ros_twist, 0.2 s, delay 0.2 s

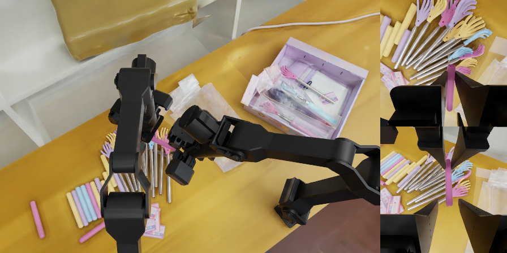R 283 -61 108, 55 33 -77, 50 -87 0, 32. L 357 -19 99, -3 2 -100, 51 -86 -3, 9. Camera -25 108 917, 38 -25 -89, -56 -83 0

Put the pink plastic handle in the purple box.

right_twist: {linear: {x: 0.014, y: 0.007, z: -0.020}, angular: {x: 0.01, y: -0.02, z: 0.01}}
right_gripper: {position: 0.000}
left_twist: {linear: {x: 0.000, y: 0.000, z: 0.000}, angular: {x: 0.00, y: 0.00, z: 0.00}}
left_gripper: {position: 0.000}
